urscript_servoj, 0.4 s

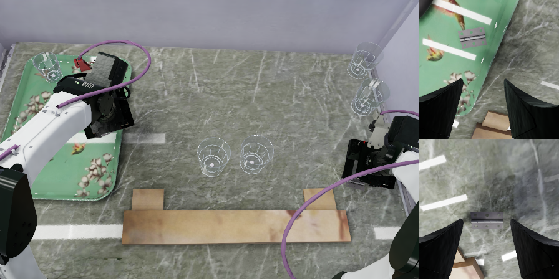R joints -25 98 56 -26 -4 -9, 309 -439 20, 36 -9 -93, -24 -97 1, 71. L joints -18 109 86 -45 -15 -35, 407 203 90, 41 14 -90, 34 -94 1, 60. Camera -5 3 856, 45 -5 -89, -1 -100 6
servoj([-0.4325, 1.7121, 0.9713, -0.4497, -0.0631, -0.1637]) # right
rq_move(46) # right
servoj([-0.3205, 1.9101, 1.5054, -0.7885, -0.2576, -0.6061]) # left
rq_move(78) # left

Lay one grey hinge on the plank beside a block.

servoj([-0.4377, 1.7416, 0.9733, -0.4426, -0.0704, -0.1750]) # right
rq_move(45) # right
servoj([-0.1541, 2.2687, 2.0195, -1.1620, -0.0915, -0.5865]) # left
rq_move(69) # left
